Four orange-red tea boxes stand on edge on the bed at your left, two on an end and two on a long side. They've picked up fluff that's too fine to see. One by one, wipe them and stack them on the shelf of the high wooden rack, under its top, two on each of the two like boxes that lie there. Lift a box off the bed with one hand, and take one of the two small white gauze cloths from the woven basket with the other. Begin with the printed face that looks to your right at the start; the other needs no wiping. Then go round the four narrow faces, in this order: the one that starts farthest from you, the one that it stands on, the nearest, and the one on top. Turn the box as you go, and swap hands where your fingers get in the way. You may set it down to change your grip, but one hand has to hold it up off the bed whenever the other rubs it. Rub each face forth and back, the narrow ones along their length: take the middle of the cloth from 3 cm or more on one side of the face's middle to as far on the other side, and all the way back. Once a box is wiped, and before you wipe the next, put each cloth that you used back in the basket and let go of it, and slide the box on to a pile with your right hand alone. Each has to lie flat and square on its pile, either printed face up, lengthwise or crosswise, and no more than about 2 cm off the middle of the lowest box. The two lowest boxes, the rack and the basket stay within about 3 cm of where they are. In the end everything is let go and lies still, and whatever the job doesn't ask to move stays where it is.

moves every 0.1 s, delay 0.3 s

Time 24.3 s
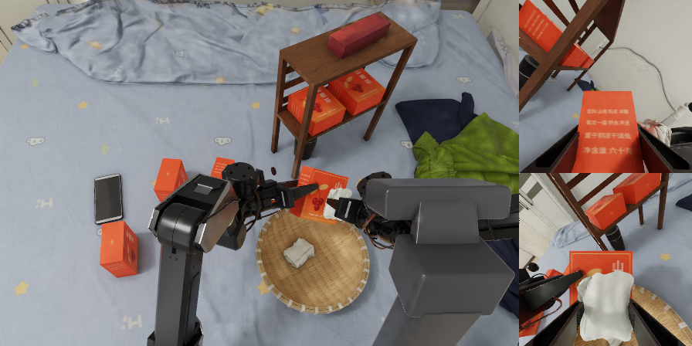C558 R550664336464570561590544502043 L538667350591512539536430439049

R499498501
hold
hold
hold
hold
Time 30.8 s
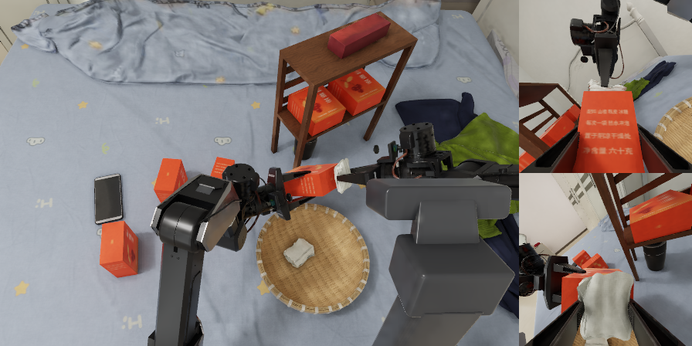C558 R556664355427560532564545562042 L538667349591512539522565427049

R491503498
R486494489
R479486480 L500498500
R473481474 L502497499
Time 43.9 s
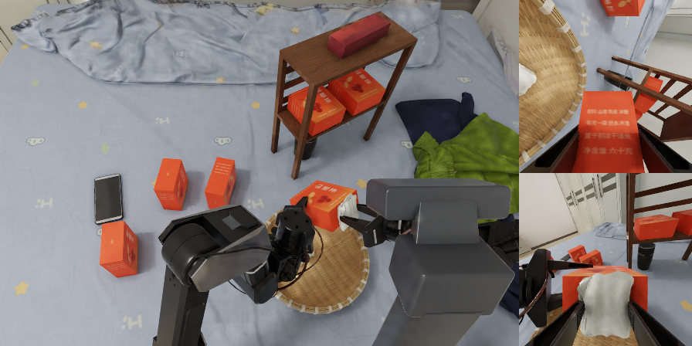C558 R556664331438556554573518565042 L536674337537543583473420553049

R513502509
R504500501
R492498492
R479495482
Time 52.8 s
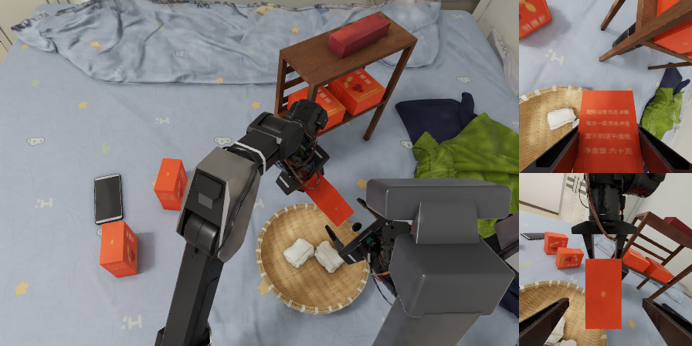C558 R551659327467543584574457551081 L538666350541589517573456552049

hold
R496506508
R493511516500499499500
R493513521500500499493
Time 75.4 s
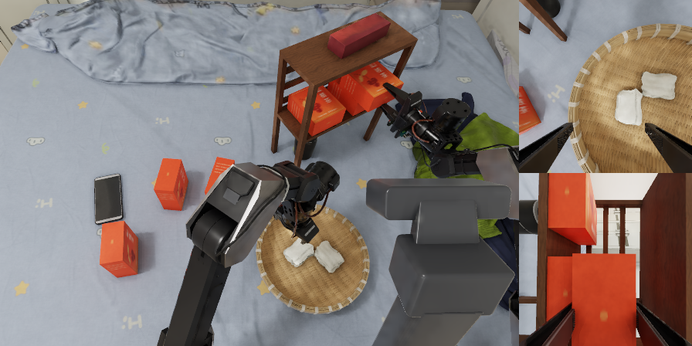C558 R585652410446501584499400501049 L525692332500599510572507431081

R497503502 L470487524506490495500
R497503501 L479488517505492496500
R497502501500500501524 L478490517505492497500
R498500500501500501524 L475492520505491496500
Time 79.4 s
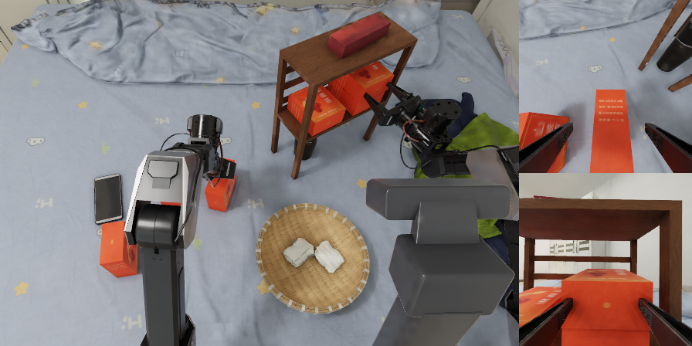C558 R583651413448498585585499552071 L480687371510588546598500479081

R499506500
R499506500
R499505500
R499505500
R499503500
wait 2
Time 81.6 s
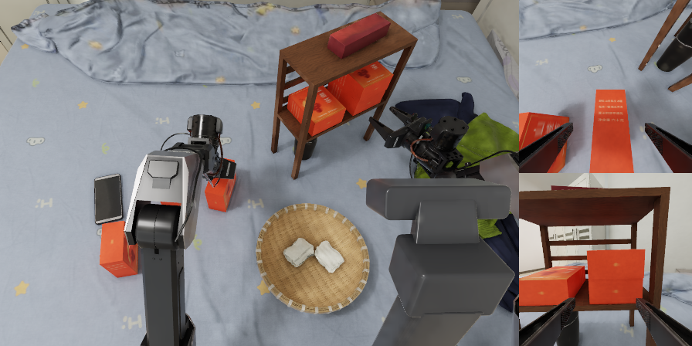C558 R583662397448519583585506552067 L480687371510588546598500479081

R474505482484499496500
R483500488491499498500
R485500487492499497500
R482507482487500494500
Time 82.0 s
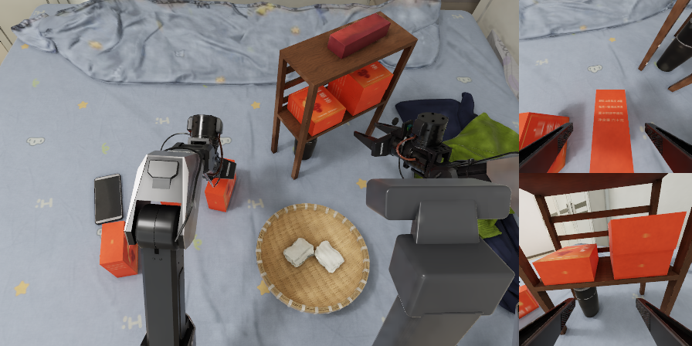C558 R574668389450545574585512551067 L480687371510588546598500479081

R484503485490499496500
R483501483492498497500
R485509478488499494500
R486506481490499495500
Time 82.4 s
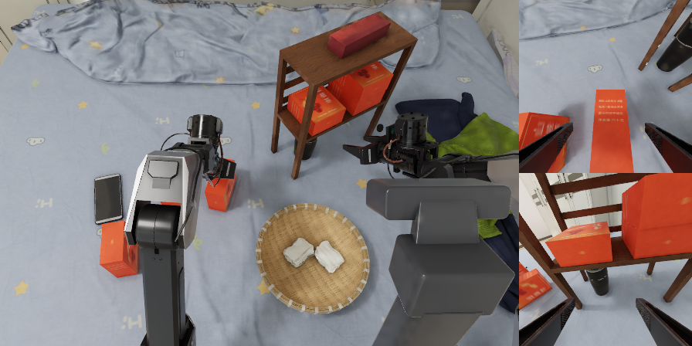C558 R566671382452559565585514551067 L480687371510588546598500479081

R485503480491498495500
R486510474489498493500
R487509477490499494500
R486508475491498494500
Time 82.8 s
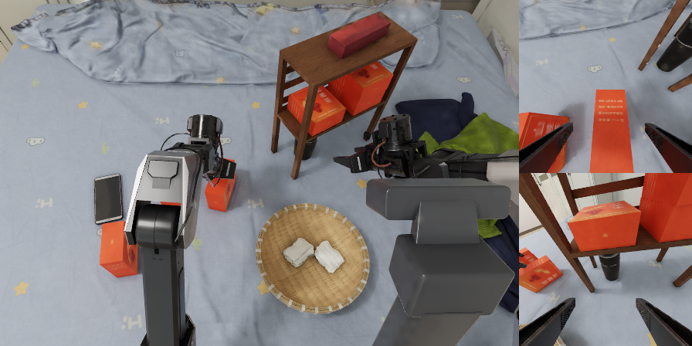C558 R562675374457572555586513550067 L480687371510588546598500479081

R488510472490498492500
R488509472490497493500
R489509472491497493500
R491510470491498492500
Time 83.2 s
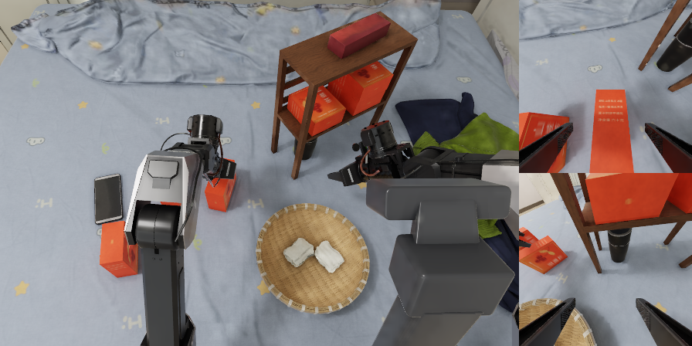C558 R559679364464583544586511550067 L480687371510588546598500479081

R489511468491497492500
R490512467492497492500
R492513467492497491500
R493514465491497491500
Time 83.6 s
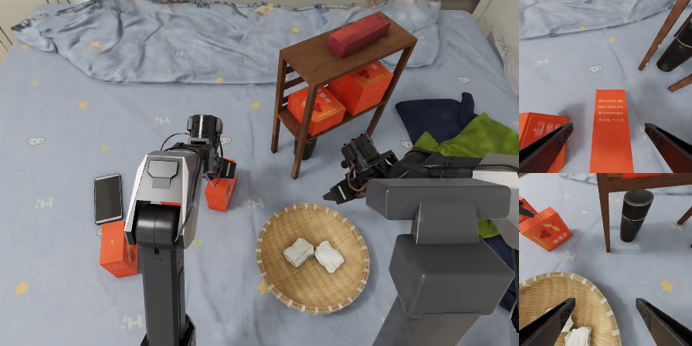C558 R555684350474592529585507552067 L480687371510588546598500479081

R495509478494498495500
R496511478494497493500
R497514474493497491500
R496516472492497491500
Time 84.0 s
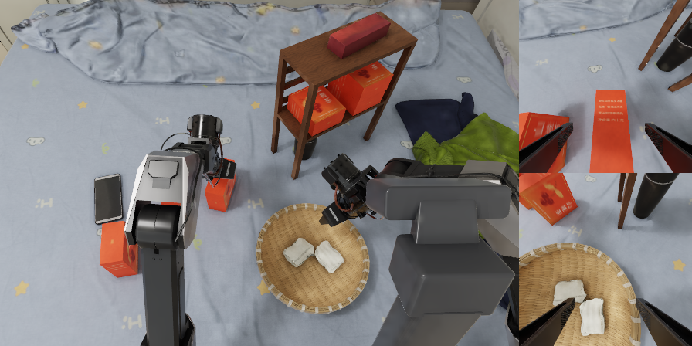C558 R552689337484597517583503556067 L480687371510588546598500479081

R499520474492496490500
R501521480493496490500
R502520484494497491500
R501514490496498494500
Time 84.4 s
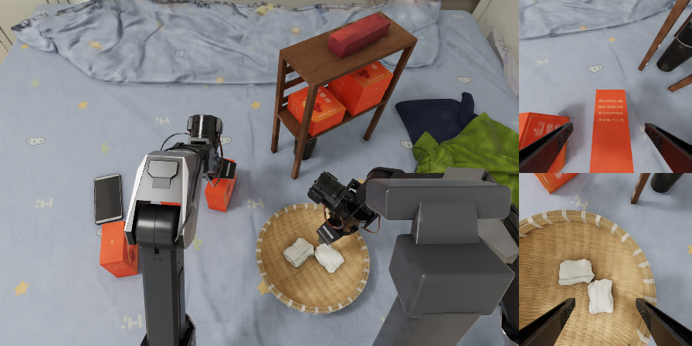C558 R552694327497600507580498559067 L480687371510588546598500479081

R500513496498500498500
R500512501
R501512501
R501510501
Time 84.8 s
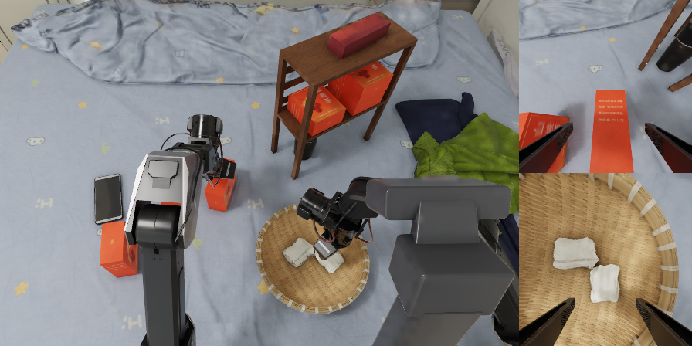C558 R553700322506600501578495563067 L480687371510588546598500479081

R501509502
R501508502
R501508502
R501508501
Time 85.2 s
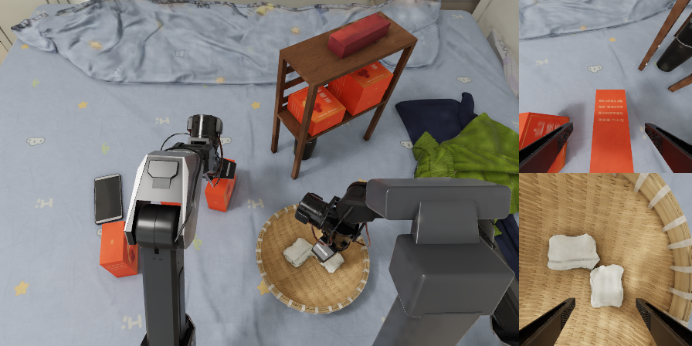C558 R553704322506600501578495562067 L480687371510588546598500479081

R501506502
R501503501
hold
hold
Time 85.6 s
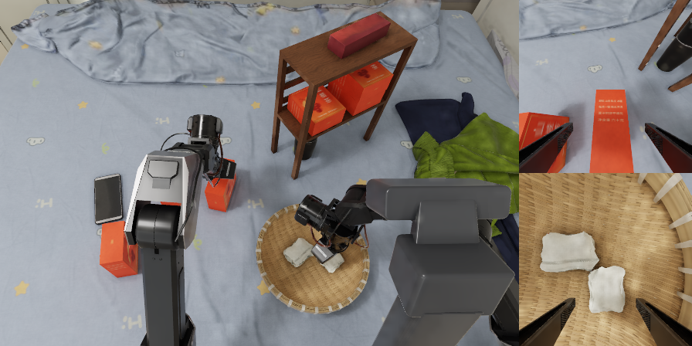C558 R553707322506600501578494563067 L480687371510588546598500479081

hold
R500500502
hold
hold
hold
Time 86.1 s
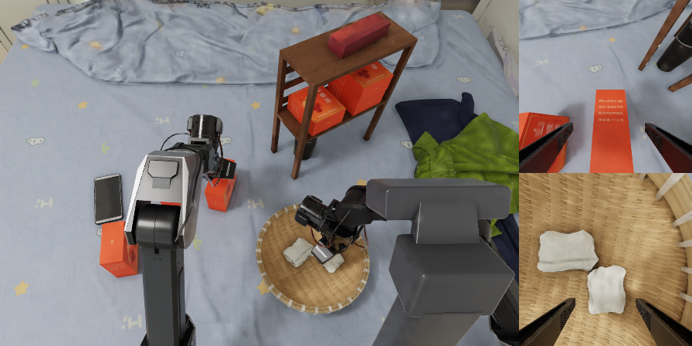C558 R553707322506600501578495562067 L480687371510588546598500479081

hold
R500506501 L502509504
R500512501501501500500 L504517507500501500500
R501511500 L504517505
R502511498 L503517503
R501510499 L503514505
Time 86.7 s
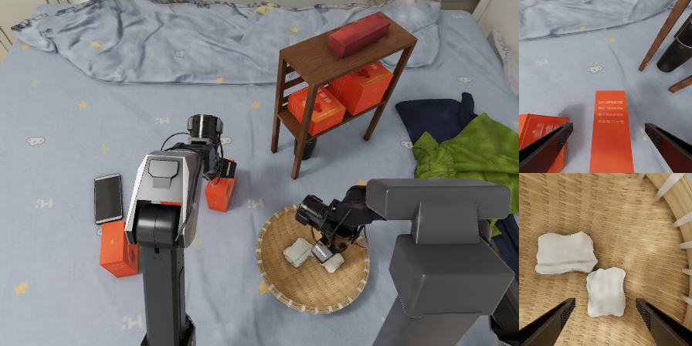C558 R553709323505600502579495561067 L481689373510588547598500479081

R501509500 L503512506
R501508499 L502512504
R501506500 L501508502
R501505500 L501507502
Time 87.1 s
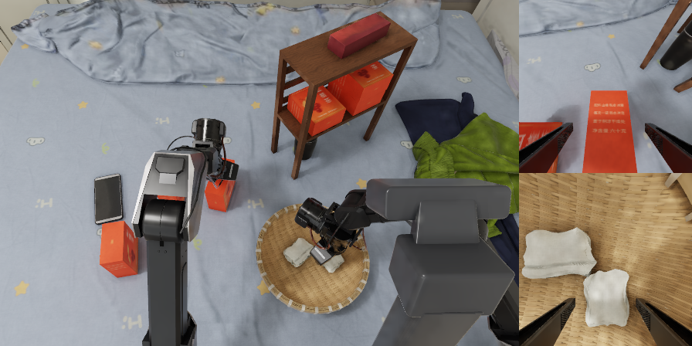C558 R553712322505600502579495561067 L482694375510588546598500478081

R501505500 L501506504
R501506499 L501508504
R501505499 L501507503
R501505499 L501506502
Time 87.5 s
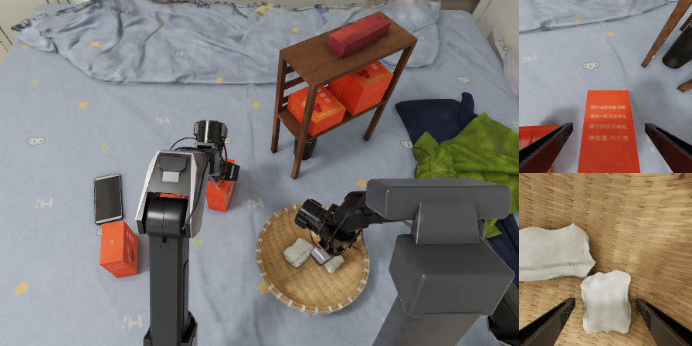C558 R553714322505600502579495561067 L482696376510588546598500478081

R501504500 L501504502
R501503500500500500460 L500503501500500499460
R501503500500500500460 L500502501500500499460
R501501500500500500460 L499502500500500500460
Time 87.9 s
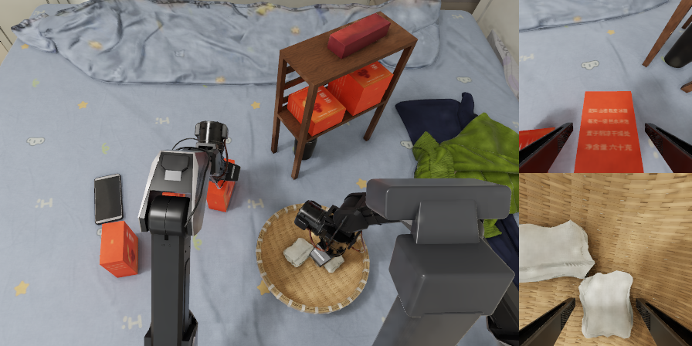C558 R553715322505600502579495561067 L483698377511588546597500478081

R500501500500500500460 L499502500500500500460
R500500499500500500460 L499501500500500500460
R500500500500500500460 L499501500500500500460
L499501500500500500460
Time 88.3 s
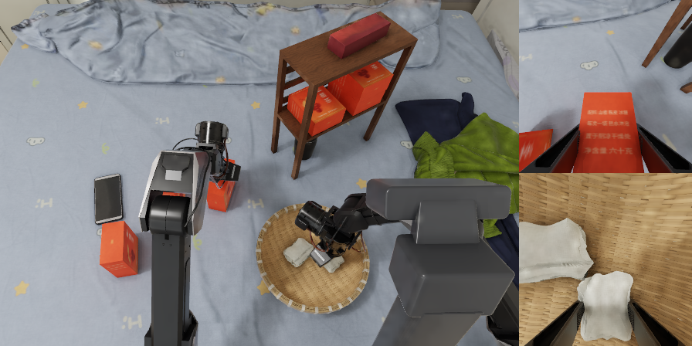C558 R554716322505600502579495561042 L483699377511588546597499477049

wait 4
R500493499 L500493500
R499485500 L500486500
R498470499 L500469500
R495457502 L500454502
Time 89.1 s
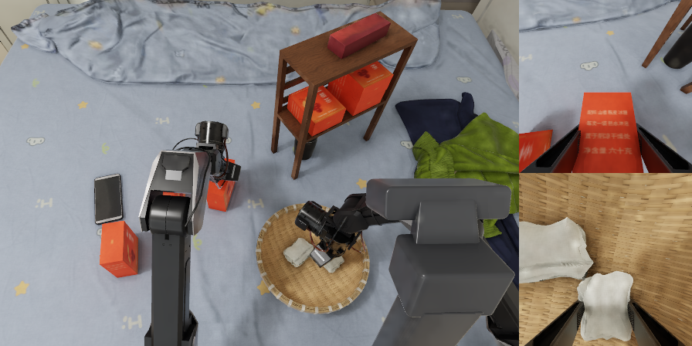C558 R554716322505600502579495561042 L483698377511588546597499477049

R494455505504503505490 L509446503505501495490
R495460509506506507490 L517449501507502491490
R498466510507509509490 L524458494507503486490
R498469511508511511490 L529463489508505483490
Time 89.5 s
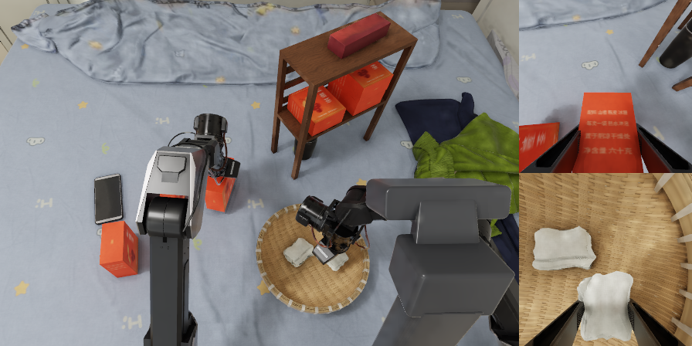C558 R553704322505600502580495560042 L484688376513589544597497477049

R499472511509512512490 L530468486507505483490
R500473511509512512490 L531471485507505483490
R501480507507508508490 L522478489506504489490
R501480507507508508490 L523481488505504489490
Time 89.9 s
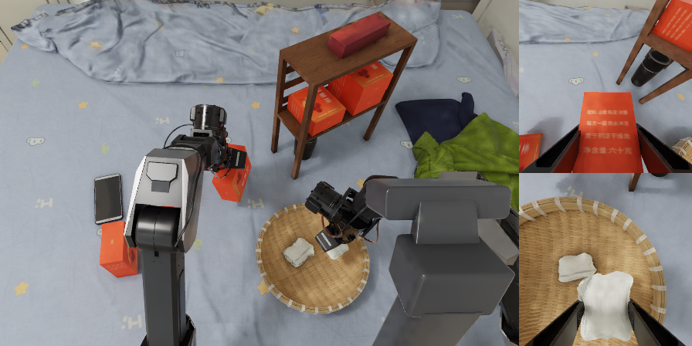C558 R552693326492599511588502547042 L494677373534580549593478472049

R500479507508510510490 L529479487505504485490
R501482505506508508490 L525482488504504488490
R501480505506508508490 L526484487505505488490
R500478506508511510490 L531483485506505485490
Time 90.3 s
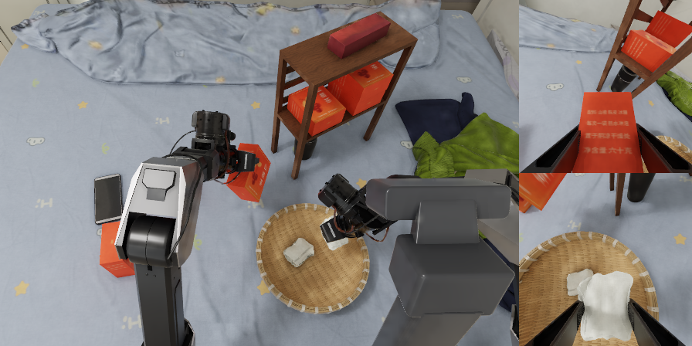C558 R552686329482596522593509536042 L504671369550569552586463465049

R500480504507508508490 L526487485504505488490
R500478503507508509490 L526490485504506488490
R500475504508511511490 L531490485505507484490
R501480502506508508490 L525494486503506489490
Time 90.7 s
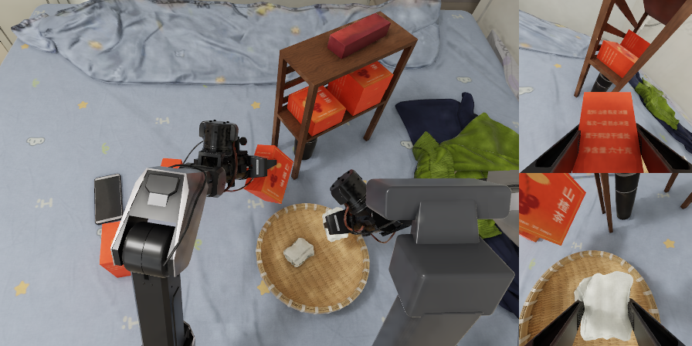C558 R552680331475591532595517526042 L514668364564557552577452458049

R500478502507508509490 L523503485502506489490
R500475503509511511490 L528504485504507484490
R500474502509511512490 L531510480503509482490
R500477502508510511490 L526515480501509485490
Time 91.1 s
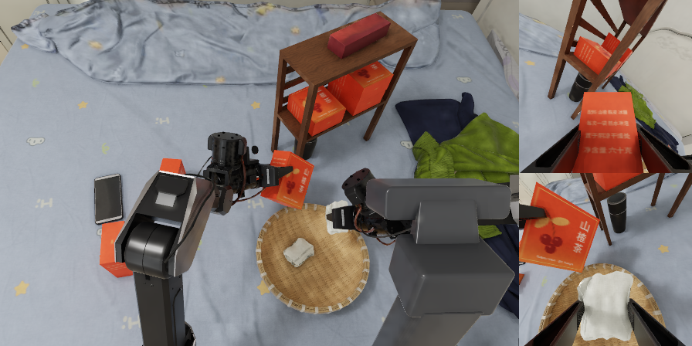C558 R552672333469584544595527515042 L524665360576540551564442450049

R501485501505506507490 L516513487500506491490
R500490501503504505490 L513504488500504494490
R500492503503504504490 L512494488501503493490
R499493503503504504490 L512491488501504493490
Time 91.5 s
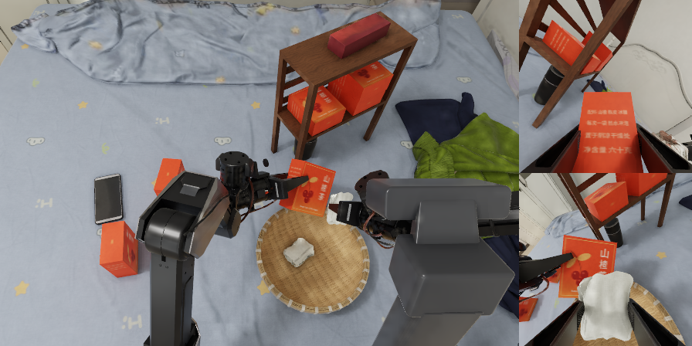C558 R552665334465575556592539506042 L533670354587522544546432442049

R499495502502503503490 L510493490501503495490
R499496501501502502490 L507494493501502497490
R499499502 L504495496
R498502504 L502495498
